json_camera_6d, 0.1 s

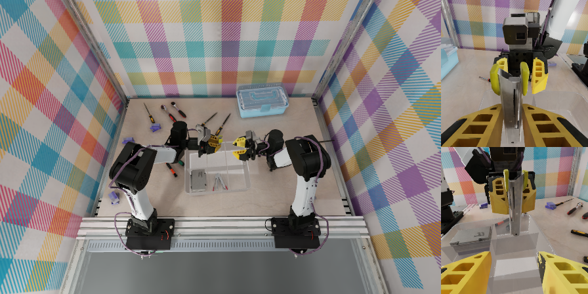R 67 6 952, -100 -1 5, 4 -82 58, 46. L -10 -13 931, 99 2 14, 7 82 -57, 17. Camera 950, -1 -51 -86
{"right": {"position": [0.067, 0.006, 0.952], "rotation": [-0.036, -0.578, -0.816, 0.037, -0.816, 0.577], "gripper": 0.046}, "left": {"position": [-0.010, -0.013, 0.931], "rotation": [0.130, -0.571, -0.810, 0.067, 0.820, -0.568], "gripper": 0.017}}

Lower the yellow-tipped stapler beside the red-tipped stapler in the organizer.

{"right": {"position": [0.069, 0.001, 0.936], "rotation": [-0.009, -0.526, -0.850, 0.010, -0.850, 0.526], "gripper": 0.047}, "left": {"position": [0.008, -0.014, 0.917], "rotation": [0.003, -0.540, -0.842, -0.003, 0.842, -0.540], "gripper": 0.004}}
